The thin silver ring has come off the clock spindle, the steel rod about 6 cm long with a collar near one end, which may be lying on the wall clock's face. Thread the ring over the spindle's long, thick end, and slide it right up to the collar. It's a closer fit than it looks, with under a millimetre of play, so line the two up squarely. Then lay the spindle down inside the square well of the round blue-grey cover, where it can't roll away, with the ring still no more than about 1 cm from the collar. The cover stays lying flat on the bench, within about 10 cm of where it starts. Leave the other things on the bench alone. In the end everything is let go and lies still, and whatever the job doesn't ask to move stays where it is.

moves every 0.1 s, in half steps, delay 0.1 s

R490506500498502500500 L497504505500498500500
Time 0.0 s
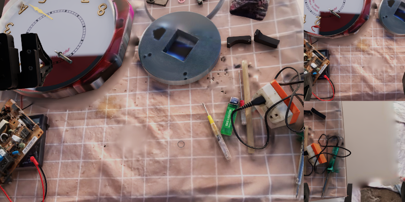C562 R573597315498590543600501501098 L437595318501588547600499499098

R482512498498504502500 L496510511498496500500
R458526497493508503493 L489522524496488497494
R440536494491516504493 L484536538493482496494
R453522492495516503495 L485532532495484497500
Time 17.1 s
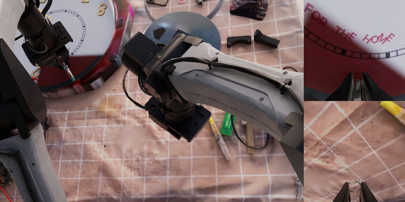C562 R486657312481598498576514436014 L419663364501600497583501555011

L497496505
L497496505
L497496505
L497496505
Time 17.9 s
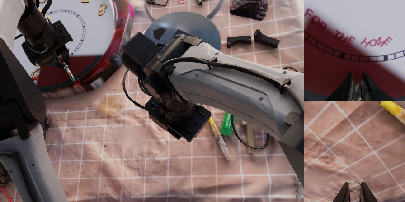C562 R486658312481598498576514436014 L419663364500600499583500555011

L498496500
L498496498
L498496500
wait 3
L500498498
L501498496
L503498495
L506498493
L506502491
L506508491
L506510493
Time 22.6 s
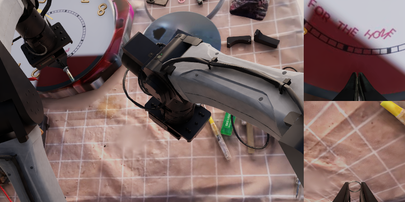C562 R486658312481598498576514436014 L419662363500600499583500556003

L499476506
L500486502
L500492500
hold
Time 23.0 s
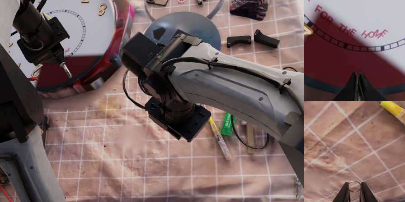C562 R486658312481598498576514436014 L419659364500600500583500556003

hold
hold
hold
L499502504
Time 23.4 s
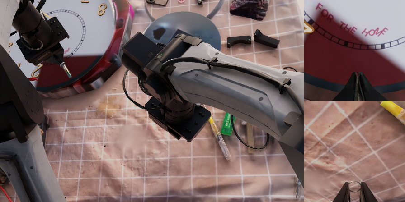C562 R486658312481598498576514436014 L419658364500600500583500556003

L500508500
L500510498
L500512498
L500512498
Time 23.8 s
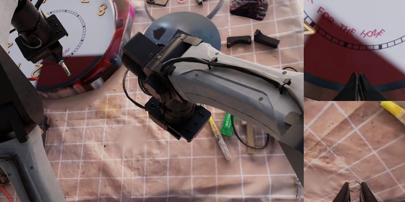C562 R486658312481598498576514436014 L419657364500600500583500556003

L500512498
L500512498
R502494500 L500504498
R502490498 L500496500
R502478500 L503480496496498497498
R504468501 L507464495497496495498
R505456505501502506490 L522456482494488491498
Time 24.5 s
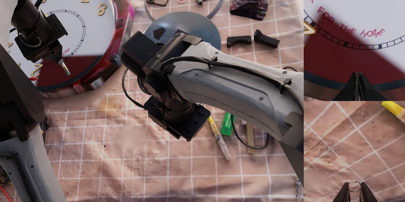C562 R485657312481598499576514436014 L419656364500600500583500556003

R509448506499502512490 L539458471489480483498
R510444510499504522490 L554466458483470476498
R505430517502504531490 L567468453481464472498
R497426522504506540490 L576474451480460469498
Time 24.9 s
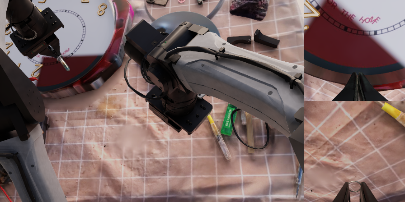C562 R487652315475597498572518433014 L422650361507600495576498564003

R493430523503504544490 L582474448478456467498
R492438521503504546490 L583470446481454465498
R492444521503504546490 L583460446483452466498
R490442520502504547490 L584450450487452467498
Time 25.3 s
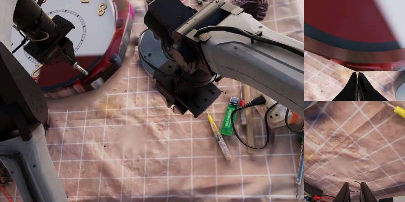C562 R487645320460591501565529430014 L431652355521597486564497577003

R485438523504504550490 L585448455489452467498
R485434523504504550490 L585452456489454467498
R485432523505504552490 L584458460489454467498
R485430523503504552490 L583460464491452467498
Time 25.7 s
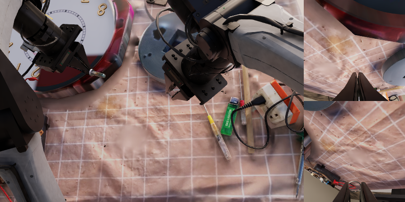C562 R488640325442582503555541427014 L441649347538591483545498589003

R485428523505506552490 L583460466491452467498
R481430523507504546490 L582458468491452467498
R480436518506502540490 L579458474492456470498
R481446510506500532490 L561464482497466477498
